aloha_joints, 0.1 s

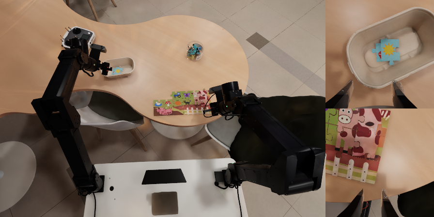R joints 6 81 49 -37 -1 -3, 308 -268 63, 32 6 -95, 16 -99 -1, 23. L joints 1 127 114 -48 11 19, 548 294 98, 44 -16 -89, -33 -94 0, 51. Camera 11 -4 805, 39 -1 -92, -4 -100 -1
[0.017, 2.211, 1.988, -0.839, 0.190, 0.336, 0.58, 0.105, 1.413, 0.860, -0.639, -0.015, -0.045, 0.26]

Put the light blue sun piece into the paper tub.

[0.017, 2.214, 1.993, -0.842, 0.198, 0.346, 0.57, 0.023, 1.285, 0.900, -0.791, -0.051, -0.136, 0.25]
